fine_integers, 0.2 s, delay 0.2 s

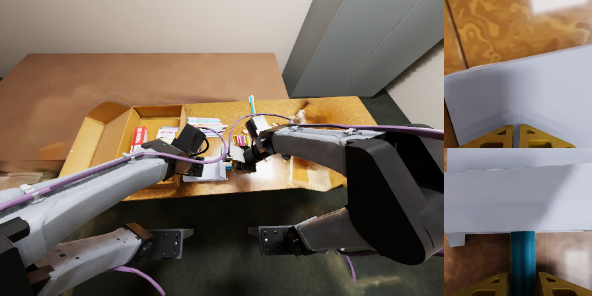R 249 -57 25, -6 53 -85, 100 0 -7, 14. L 246 99 42, 27 -6 -96, -18 -98 1, 0. Camera 53 2 565, 46 -2 -89, -3 -100 1
24875,-5728,2453,-18998,-18643,-4720,1441,24556,9901,4156,30625,-2716,4278,0

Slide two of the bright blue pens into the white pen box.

26090,-3881,2117,-18846,-18846,-5522,1024,23809,10379,3067,30850,-2729,3744,0
